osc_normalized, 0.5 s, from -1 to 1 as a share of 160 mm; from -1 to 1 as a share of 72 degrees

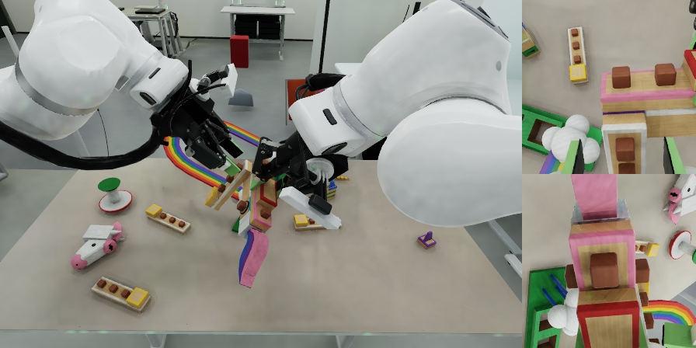R 299 -13 269, 24 56 -80, 0 82 57, 32. L 362 43 277, 0 -65 -76, -100 2 -2, 53. Camera -69 1 584, 79 -2 -61, -1 -100 2

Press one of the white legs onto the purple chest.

[0.002, -0.001, 0.000, 0.000, 0.000, 0.000, 0.98, -0.004, 0.139, 0.159, 0.001, 0.002, -0.001, -0.30]
